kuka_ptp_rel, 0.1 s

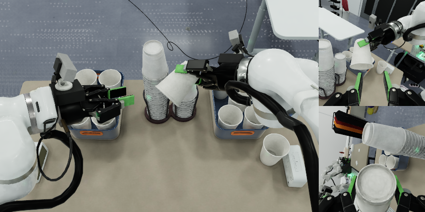R joints 22 -11 0 -122 79 139 -22, 549 -64 383, 39 84 -38, 14 -47 -87, 68. L joints -43 -38 12 -139 -72 151 69, 427 85 455, 41 -87 -26, -81 -48 33, 44. Camera 0 -4 1058, 55 1 -83, 0 -100 -2

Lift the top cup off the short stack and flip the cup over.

R: PTP_REL {A1 0.43, A2 -1.06, A3 0.35, A4 -1.00, A5 2.08, A6 0.48, A7 5.60}
R: GRIP(67.6)
L: GRIP(44.1)
